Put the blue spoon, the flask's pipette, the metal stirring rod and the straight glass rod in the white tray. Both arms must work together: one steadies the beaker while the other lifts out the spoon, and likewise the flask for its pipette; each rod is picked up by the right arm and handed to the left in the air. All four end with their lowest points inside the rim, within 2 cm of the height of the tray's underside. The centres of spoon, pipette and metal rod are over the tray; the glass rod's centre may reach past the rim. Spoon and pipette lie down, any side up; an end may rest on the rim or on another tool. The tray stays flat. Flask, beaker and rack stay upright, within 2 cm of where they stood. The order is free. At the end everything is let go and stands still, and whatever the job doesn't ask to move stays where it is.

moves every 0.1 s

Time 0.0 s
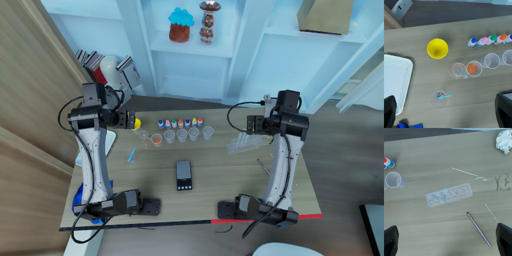C562 R567673345499588547600503497098 L433670351502587549600500495098

R507512494497497499460
R513525488494495497460
R514528487494494497460
R514527486495492497469
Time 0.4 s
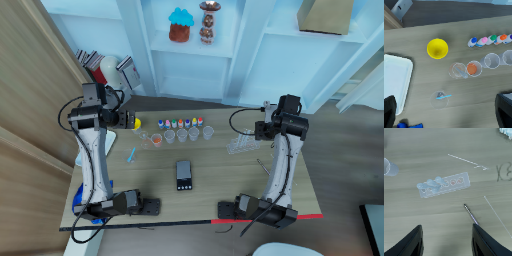C562 R570681341499592539600502499050 L433670351502587549600500495098

R515524486497490497479
R516528484497488497494
R511521488498489497500
R510522489498488497500
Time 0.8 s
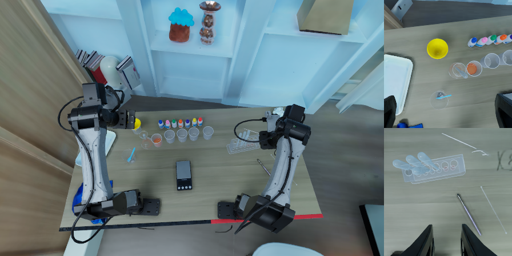C562 R576691335499595531600499506029 L433670351502587549600500495098

R512523489498488497500
R516530485497488497500
R512523489498490498500
R512523489498489498500
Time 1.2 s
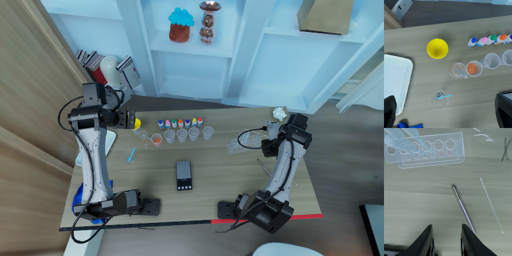C562 R581701330498597524599499514029 L433670351502587549600500495098

R514524489498488497500
R517531484496488497500
R513524488496489498500
R515525488496489497500
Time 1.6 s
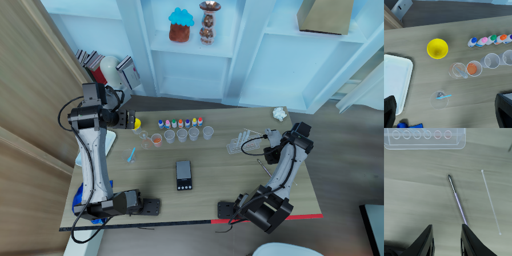C562 R585709325497598520597498523029 L433670351502587549600500495098

R517528487495488497500
R519536482493488497500
R515529486494490497500
R516528487494489497500
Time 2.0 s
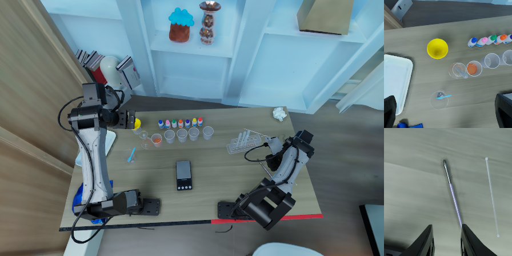C562 R590719320498599513595498531029 L433670351502587549600500495098

R518530487494488497500
R520536483493488498500
R515530485494489498500
R513526489495489498500
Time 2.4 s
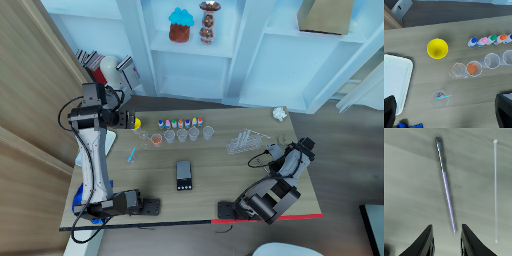C562 R596729316499600507592498540029 L433670351502587549600500495098

R511522492496490498500
R509522491496491499500
R506520490496493500500
R505516492496494500500
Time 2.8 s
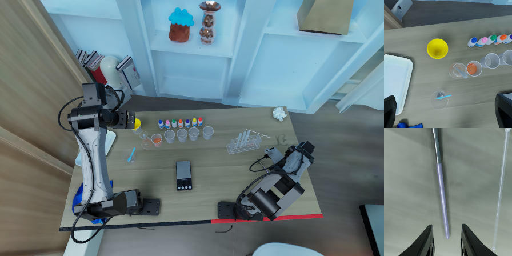C562 R599735314501600504589497546029 L433670351502587549600500495098

R504514493497495501500
R502511493497496501500
R500511493497496502500
R499510493497496502500
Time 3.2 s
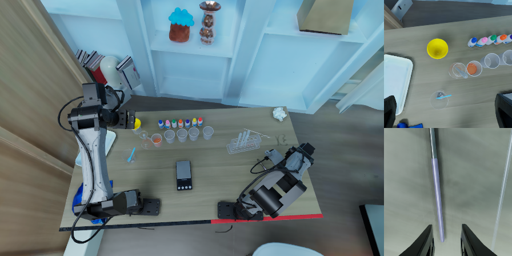C562 R601738314501600503587497550029 L433670351502587549600500495098

R498512493496497502500
R498512492496497502500
R497509493497498502500
R497506494498498502500
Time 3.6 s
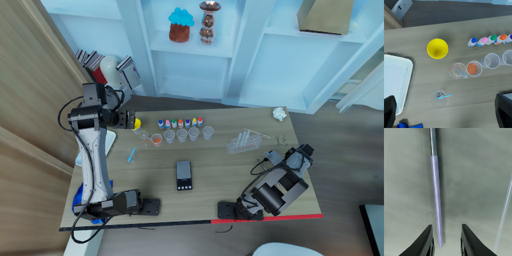C562 R601740313501600502586498552029 L433670351502587549600500495098

R496503494498499502500
R496503494498499503500
R495503493497500503500
R495503494497500503500
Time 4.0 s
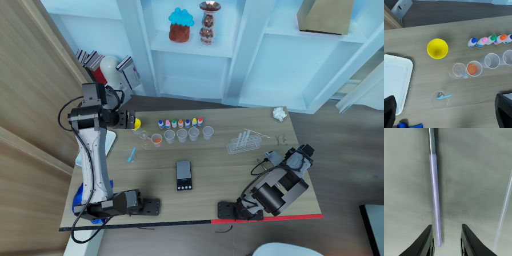C562 R602741313502600502585497552029 L433670351502587549600500495098

R495502494498500503500
R495502495498500503500
R495501495
R496500497
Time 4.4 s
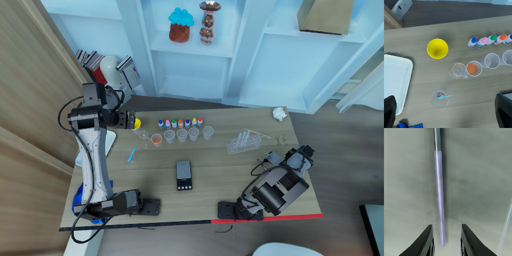C562 R601741312500600501585499552029 L433670351502587549600500495098

R497500499
hold
hold
hold
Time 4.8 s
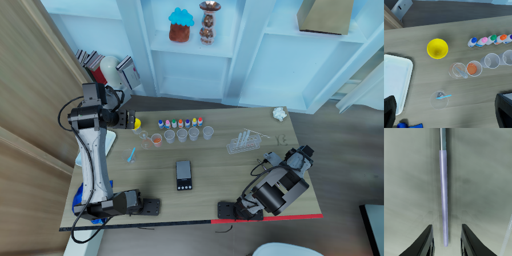C562 R600741311499600500585501552029 L433670351502587549600500495098

hold
R500505500
R500509500
R500511500
R502511502
R504509503502500498500
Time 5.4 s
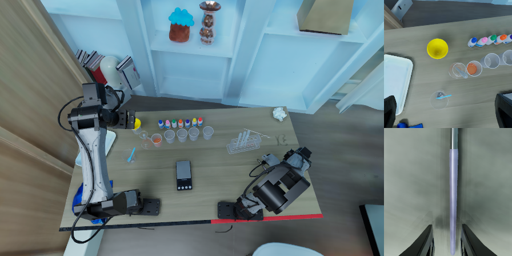C562 R599744310497600498585504552029 L433670351502587549600500495098

R505509504502500497500
R505509504502500497500
R506507504503500497500
R505508503502500498500
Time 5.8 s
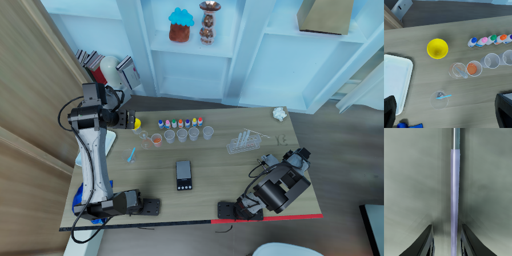C562 R598746310497600498585504552029 L433670351502587549600500495098

R504508502
R504508502
R504507502502500498472
R504507502502500498472
R500507500500500500489
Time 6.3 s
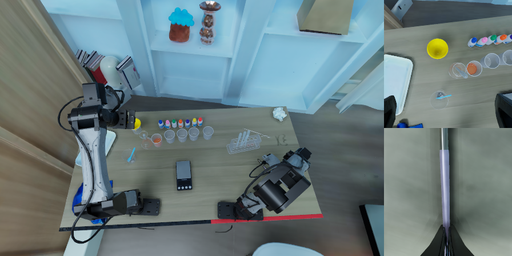C562 R600746311500600500585500552005 L433670351502587549600500495098

R498507498
R498507498
R498507499
R498507499
R498507499
R498507498
R498507498
R498507499
R498507499
R498507499
R498507499
R498507499
R498507498
R498507499
R498507499
R498507499
R498507499
R498507499
R497495498500501501496 L513505500498502494460
R496482498501502501496 L526510499497504489460
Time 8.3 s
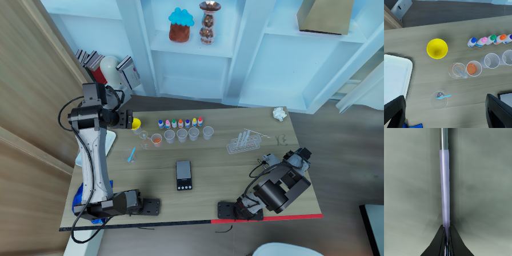C562 R600746311499600500585501552005 L434670351503587548600499495070

R491469497504504503496 L537514499495506484460
R487456497507507504496 L543516498494506481473
R487449500510508503496 L541512498495505480482
R481449500510510504496 L541511498495505480495
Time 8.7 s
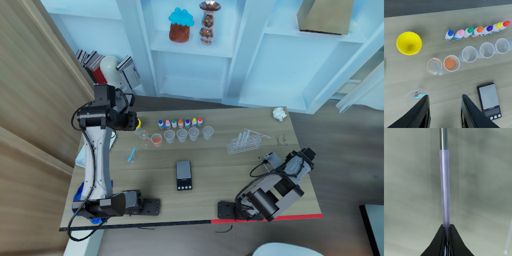C562 R597736310497600505587500549005 L445676349519589541598484489032

R474453497510511507496 L540509499495505480500
R470454496510513509496 L541509500495505480500
R476463497509511507496 L532506501497504484500
R472464500508511508496 L532506500497503484500
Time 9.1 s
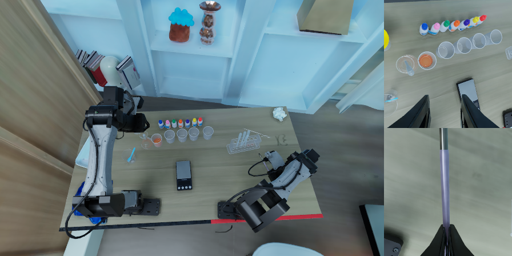C562 R590725308492599514591501540005 L454679349534587535594469486032

R468465502509511509496 L534505500497504483500
R463461503510512509496 L539506500496505482500
R470466504509510507496 L531503500497504485500
R466469507508509509496 L532503500497504484500
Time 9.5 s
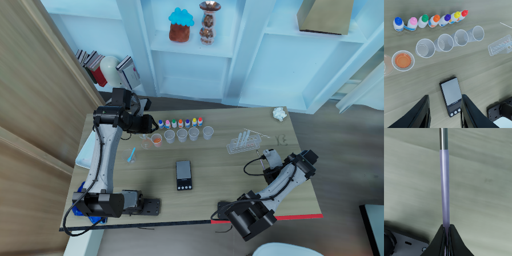C562 R581717308487597522595505532005 L463682348546584530589457484032

R463472510507509512496 L533504500496504483500
R457470512508509513496 L539506499495505481500
R466473510507509510496 L531503500496504484500
R465475512506508512496 L531502500496504484500
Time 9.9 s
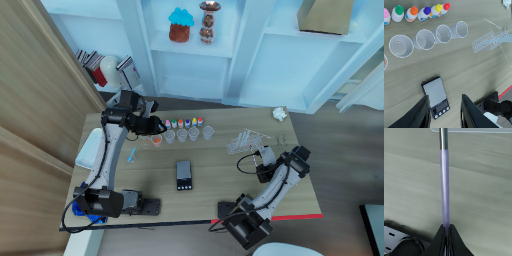C562 R571712310479594526595513529005 L471686347556579524583446483032

R463477515505508514496 L533502501496504483500
R457476519506507516496 L538505499495506481500
R466478516506507513496 L531503500496504484500
R466479518505508513496 L529501501496504484500
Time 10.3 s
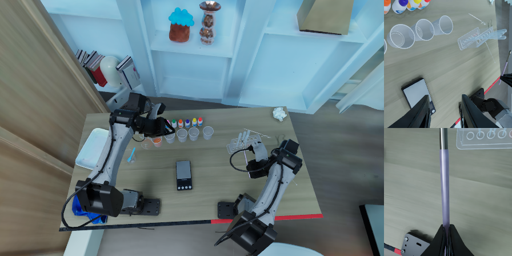C562 R560709314468591527593525527005 L480689347567573517575435484032

R464480520503507515496 L530500501496505483500
R457480524503505517496 L534503500495506481500
R469481522504506513496 L527502499496505485500
R469482524503506514496 L522499500497504487500
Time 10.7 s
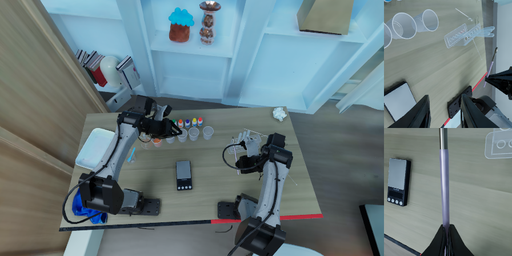C562 R547707317455586525589540524005 L488692347576564511565425485032

R466482525502505515496 L519496501498504488500
R458482527502503517496 L519498499497504488500
R467482524503504514496 L516500498497504490500
R466482524503505514496 L511497498498503492500
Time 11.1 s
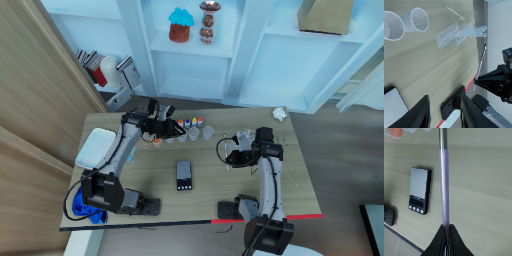C562 R537706322445581522583551522005 L492693347580559508559421485032

R462482524501504515496 L508495498499503493500
R454483524500502517496 L506495498499502495500
R463484522500503515496 L506496497499502495500
R463483522500503515496 L505497497498502496500
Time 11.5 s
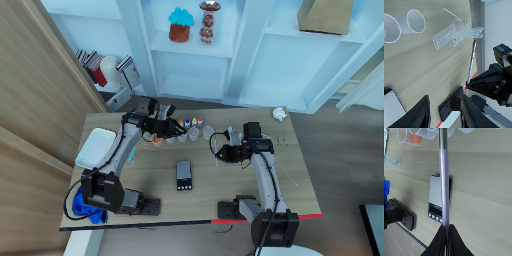C562 R527705326437575518577560520005 L493693347582557508558420484032

R460482521499503516496 L505497496498502496500
R454482521499501517496 L504497497498502497500
R461482520500502515496 L503498498
R465482519500502514496 L501499499
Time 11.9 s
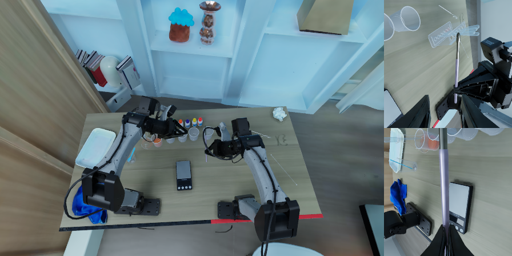C562 R515704330428568513569571514005 L494692347584555505555418485032

R469482517500502513496
R471482515501502513496
R474481513502501512496
R477482512503501511496
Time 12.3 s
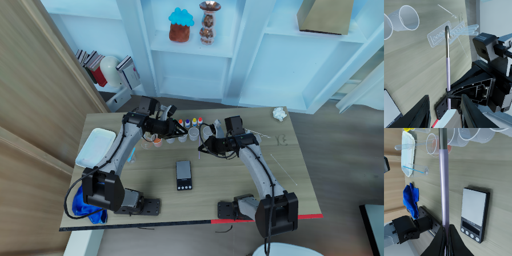C562 R508702333423563512564577510005 L494692347584554505554417485032

R480483511503500509496
R483484510503500508496
R485484509503500508496
R485483509504500508496
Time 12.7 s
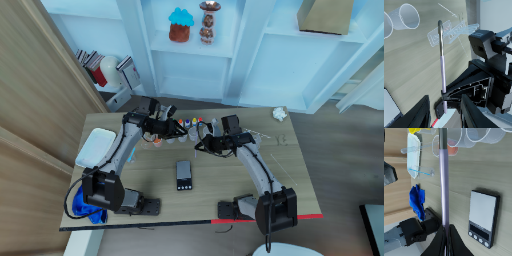C562 R504702334421560511561579507005 L494692346584555504555417486032

R484483508504500508496
R485484507504499507496
R488485506505499506496
R491486506505499505496
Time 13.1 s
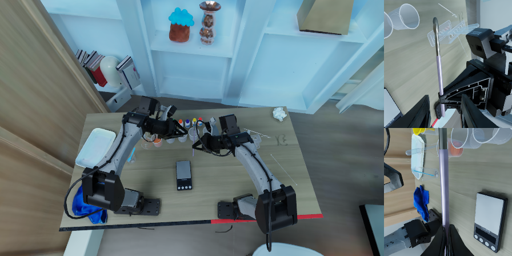C562 R502701335419558511559581506005 L494692346584555505555417485032

R493486506505499505496
R493486505505499505496
R494486505506499504496
R494486505506499504496
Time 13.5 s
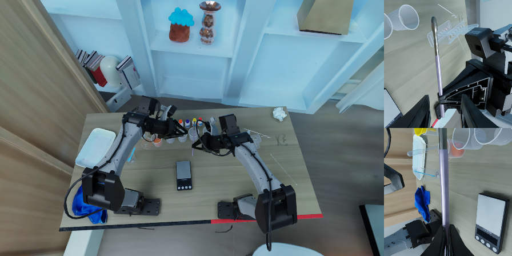C562 R501701335418557511558581507005 L494692346584554505554418485032

R495487504505499504496
R496488503505499503496
R497490502504500502496
R499492501503500501496
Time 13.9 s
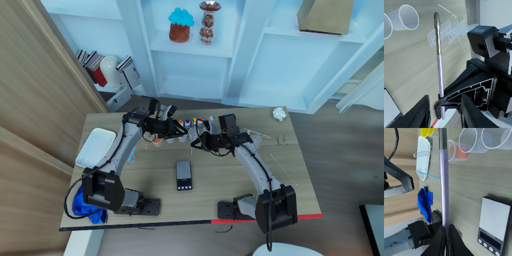C562 R500699336417555512556583509005 L494692346584554505554418485032

R500494501
R500497501
R500498501
hold
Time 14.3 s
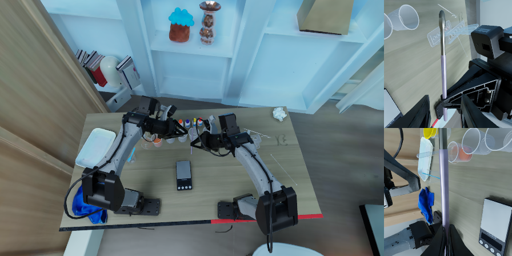C562 R500698336417554512555583511005 L494692346584554505554418485032

hold
hold
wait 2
L508506501
L515511502
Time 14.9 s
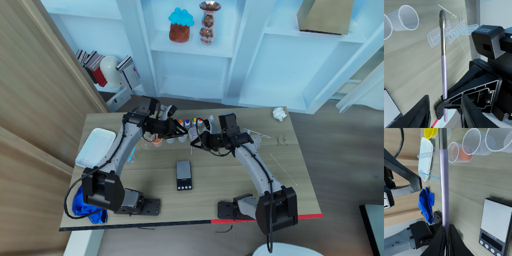C562 R500698336417554513555583511005 L494692346584554505555418485032

L514511502
L514516502
L512516504499497500500
L512516503
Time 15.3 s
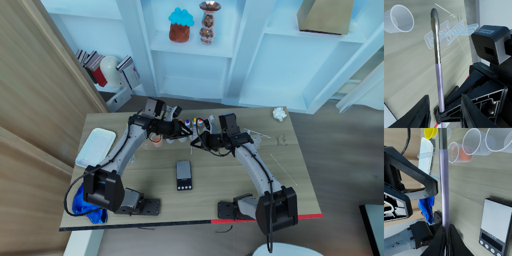C562 R500698336417554513555583511005 L500694346584554504554418483032

L511514503
L509512504
L506511503
L506512502
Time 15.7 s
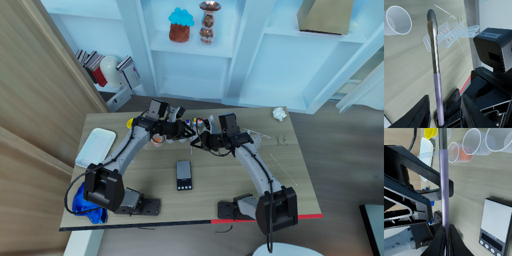C562 R500698336417554513555583511005 L503696347584554505554418482032

L506512501
L507513500
L505512500
L503510500
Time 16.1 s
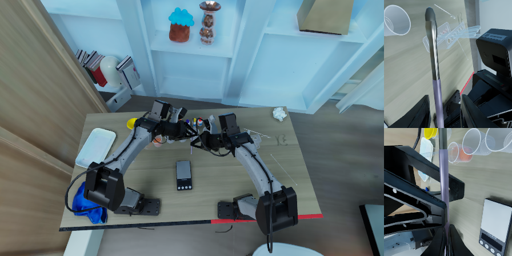C562 R500698336417554513555583511005 L505697347584554505554418483032

L501509500
L500508500
L500509499
L500509499498499501468
